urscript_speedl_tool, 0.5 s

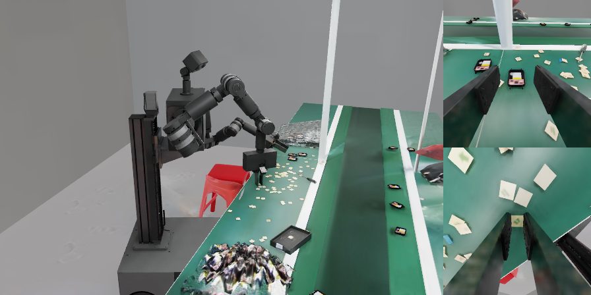R 179 812 1732, -1 100 1, -94 0 -35, 14. L 354 761 2064, 85 42 -31, -34 -1 -94, 42. Base. Head -21 47. Camera 824, 0 34 94, 100 0 0

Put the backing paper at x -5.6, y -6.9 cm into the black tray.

speedl(in_tool([0.010, 0.004, -0.035, 0.01, 0.02, -0.03]), a=5) # right
rq_move(255) # right
speedl(in_tool([0.000, 0.000, 0.000, 0.00, 0.00, 0.00]), a=5) # left
rq_move(134) # left
set_base([0.000, 0.000, 0.000])
set_head([0.00, 0.00])
